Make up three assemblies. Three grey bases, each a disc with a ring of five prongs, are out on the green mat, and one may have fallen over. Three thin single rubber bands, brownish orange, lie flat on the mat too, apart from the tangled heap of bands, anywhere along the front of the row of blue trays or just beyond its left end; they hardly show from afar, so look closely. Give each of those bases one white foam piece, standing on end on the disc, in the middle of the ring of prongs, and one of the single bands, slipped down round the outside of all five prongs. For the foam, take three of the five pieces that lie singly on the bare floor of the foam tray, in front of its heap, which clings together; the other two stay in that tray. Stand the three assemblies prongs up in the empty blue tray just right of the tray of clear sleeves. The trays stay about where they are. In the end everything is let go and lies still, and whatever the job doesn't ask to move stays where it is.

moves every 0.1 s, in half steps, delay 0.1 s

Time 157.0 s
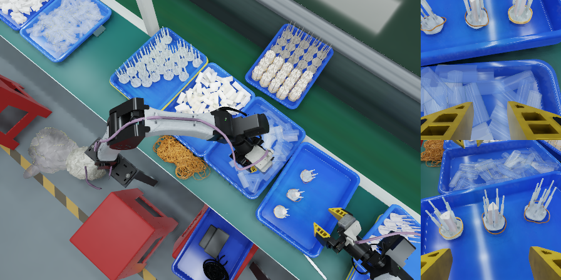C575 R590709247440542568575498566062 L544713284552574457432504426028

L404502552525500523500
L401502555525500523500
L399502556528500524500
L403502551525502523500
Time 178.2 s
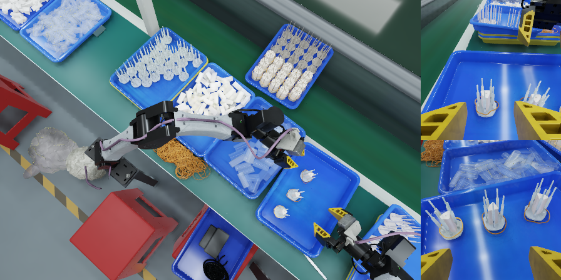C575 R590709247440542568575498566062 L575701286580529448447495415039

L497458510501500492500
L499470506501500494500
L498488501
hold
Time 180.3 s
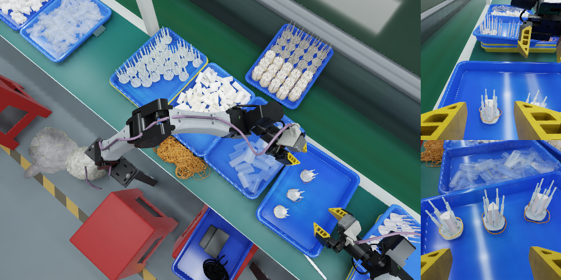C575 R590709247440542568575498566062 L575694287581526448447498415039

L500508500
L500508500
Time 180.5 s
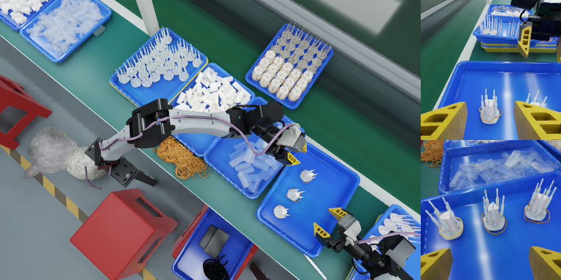C575 R590709247440542568575498566062 L575694287581526448447498415039

done
